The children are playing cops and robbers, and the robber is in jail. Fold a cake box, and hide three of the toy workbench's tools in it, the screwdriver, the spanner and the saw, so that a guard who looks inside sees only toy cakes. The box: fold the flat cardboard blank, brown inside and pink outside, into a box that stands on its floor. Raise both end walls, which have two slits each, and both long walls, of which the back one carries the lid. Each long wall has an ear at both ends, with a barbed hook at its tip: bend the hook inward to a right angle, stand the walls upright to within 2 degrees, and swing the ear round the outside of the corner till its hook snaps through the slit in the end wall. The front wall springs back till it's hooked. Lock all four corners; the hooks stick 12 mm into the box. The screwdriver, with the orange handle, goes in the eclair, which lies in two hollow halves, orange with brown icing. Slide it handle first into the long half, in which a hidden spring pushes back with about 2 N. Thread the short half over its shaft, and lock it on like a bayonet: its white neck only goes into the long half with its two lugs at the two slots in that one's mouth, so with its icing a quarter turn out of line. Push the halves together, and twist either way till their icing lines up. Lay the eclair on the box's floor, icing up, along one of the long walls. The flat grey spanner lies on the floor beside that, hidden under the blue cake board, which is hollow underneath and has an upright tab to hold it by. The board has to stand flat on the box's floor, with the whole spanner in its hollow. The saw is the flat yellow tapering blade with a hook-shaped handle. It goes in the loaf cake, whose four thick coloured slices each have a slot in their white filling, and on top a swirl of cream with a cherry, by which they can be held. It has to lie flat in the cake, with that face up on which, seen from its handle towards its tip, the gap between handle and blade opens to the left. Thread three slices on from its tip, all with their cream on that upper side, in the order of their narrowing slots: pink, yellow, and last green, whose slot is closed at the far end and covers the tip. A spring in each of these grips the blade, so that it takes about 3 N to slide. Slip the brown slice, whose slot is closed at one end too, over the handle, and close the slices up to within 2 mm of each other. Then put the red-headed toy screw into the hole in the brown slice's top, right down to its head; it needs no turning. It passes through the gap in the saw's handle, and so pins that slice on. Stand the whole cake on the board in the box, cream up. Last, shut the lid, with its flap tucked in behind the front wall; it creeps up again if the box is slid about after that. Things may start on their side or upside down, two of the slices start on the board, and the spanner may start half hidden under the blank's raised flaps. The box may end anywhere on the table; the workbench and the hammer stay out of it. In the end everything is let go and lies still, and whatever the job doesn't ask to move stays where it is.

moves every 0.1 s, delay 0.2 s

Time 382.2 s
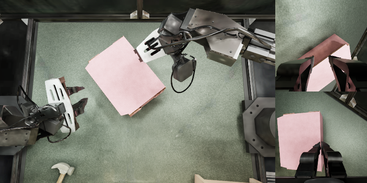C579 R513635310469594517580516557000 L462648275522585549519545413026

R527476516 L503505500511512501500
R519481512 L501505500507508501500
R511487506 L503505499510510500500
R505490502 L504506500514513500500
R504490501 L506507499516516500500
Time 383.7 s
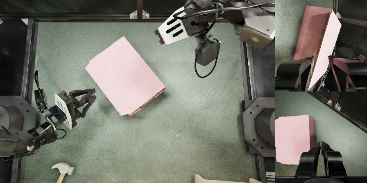C579 R523627316469593517580516557000 L471650275563542565484589458026

L504506501518517500500
L501505501513511501500
L499504500507505502500
L497504499503502503500
L496504499502502502500
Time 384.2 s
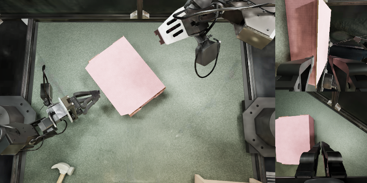C579 R523627316469593517580516557000 L474650275575529560480596479026

L496504499502502502500
L496504500
L497503501
L498502501
hold
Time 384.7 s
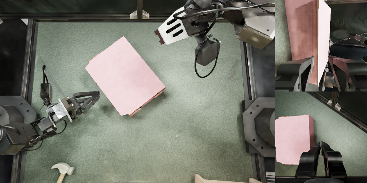C579 R523627316469593517580516557000 L473651275576528559479596481026

hold
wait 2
L502503507500499500500
L504505512500498500500
L505504513499497500500
L508502509
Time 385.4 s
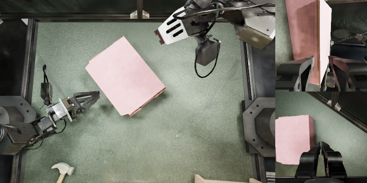C579 R523627316469593518580516557000 L473653277575529559477596482026

L511501505
L512501505
L509500502
L509499501
L511499499499501498500
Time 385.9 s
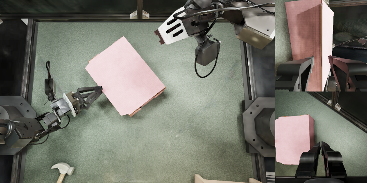C579 R523627316469593518580516557000 L475654280574530560477595481026

L512500500499502498500
L511500500
L508498501
L506497500
L505497499
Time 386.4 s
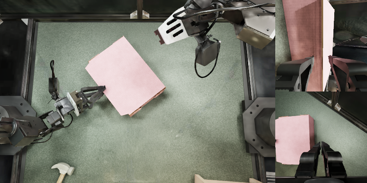C579 R523627316469593518580516557000 L478655280575530559476595482026

L505497500
L504498500
L504498499
L502499500
hold
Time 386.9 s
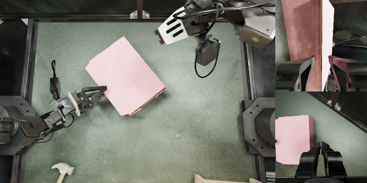C579 R523627316469593518580516557000 L478655280575529559477596481026

hold
hold
L500500500500500500474
L500500500500500500474
L500500500500500500488
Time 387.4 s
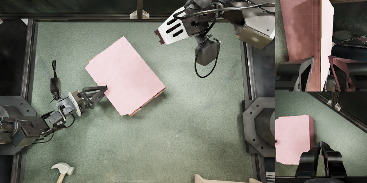C579 R523627316469593518580516557000 L479655280575529559478596481019

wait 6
L500500499
L500492500502500499499
L500484502503500497499
L501474504504499495499
L502467507505499493499
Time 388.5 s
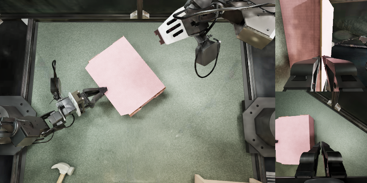C579 R523627316469593518580516557000 L479654280576529559478596482003

L504463510506498492499
L505462514506497492499
L508461518506497491499
L510463521507497492499
L513465522506497491499
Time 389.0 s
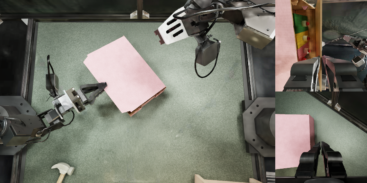C579 R523627316469593518580516557000 L482640282578516561488599490003

L513466523506497492499
L516467523507497491499
L518469524507497491499
L521473523507498491499
L523476522506499492499
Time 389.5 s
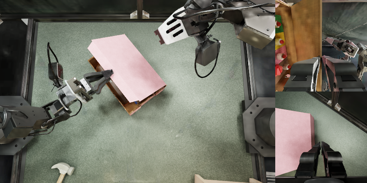C579 R523627316469593518580516557000 L488628289578503562498600497003

L525479522506499492499
L527483522506500492499
L528486521506500492499
L527490518506501493499
L519494513504500495499
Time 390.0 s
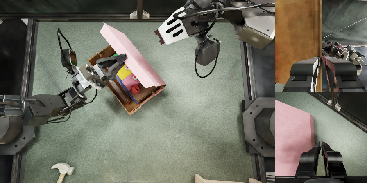C579 R523627316469593518580516557000 L500619298577487562511599507003

L516496510503500496499
L514498509502501496499
L514499508502501497499
L512499507502501497499
L510500505
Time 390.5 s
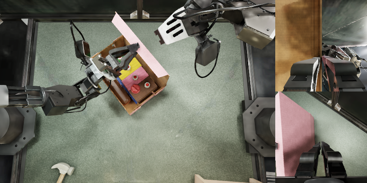C579 R523627316469593518580516557000 L506618303576479561517598512002

L510500503502501498499
L509500503
L509501502501501498499
L509501502
L507500500
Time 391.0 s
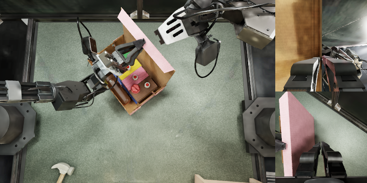C579 R523627316469593518580516557000 L510618306575475561521597515003

L504500499
L503500497
L502500497
L503499496
L502500497
L502500497
L502501497
L502499497
L502499497
L501500497
L501499497
L501500497
L501500497
L501499498
L501499498
L501500497
L502500496501501500515
